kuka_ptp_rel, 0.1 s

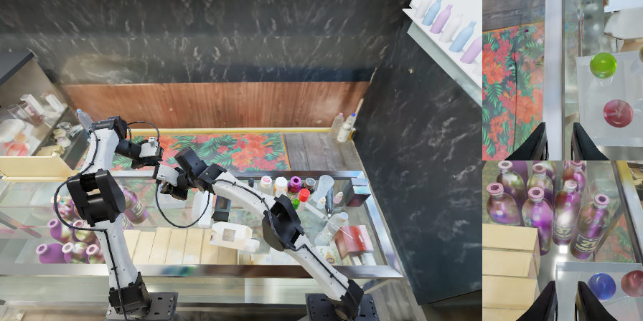R joints 53 150 143 -31 -28 -27, 339 276 142, 4 84 -54, 99 2 10, 15. L joints 14 131 126 -82 37 107, 465 325 143, 19 -57 -80, -97 0 -23, 20. Camera -106 -11 859, 63 2 -78, 1 -100 -1

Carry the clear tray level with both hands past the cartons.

R: PTP_REL {A1 0.00, A2 0.25, A3 0.27, A4 -0.15, A5 -0.10, A6 -0.02}
R: GRIP(14.4)
L: PTP_REL {A1 0.01, A2 0.01, A3 -0.07, A4 0.04, A5 0.00, A6 0.01}
L: GRIP(20.2)
